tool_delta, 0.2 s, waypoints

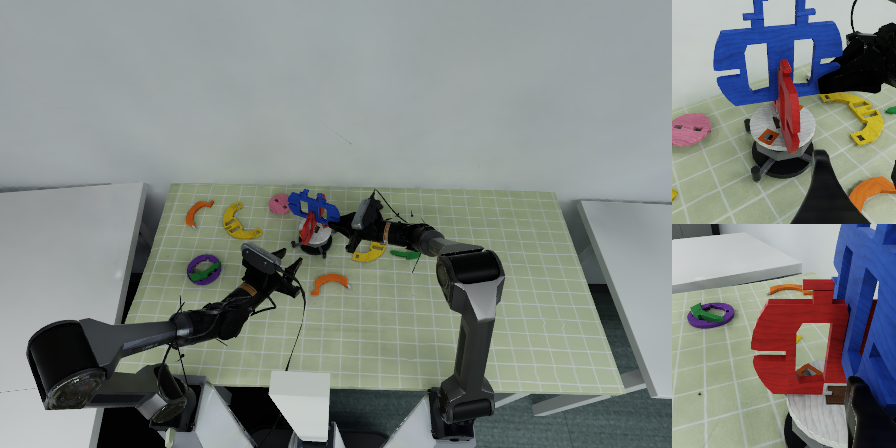R 13 816 547, -90 26 35, 36 1 93, 8. L -89 769 415, 51 33 79, 84 1 -54, 39. Camera 944, 2 83 55, 100 -2 0

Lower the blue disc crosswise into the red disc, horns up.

R493500502499500500492 L500500500500500500499
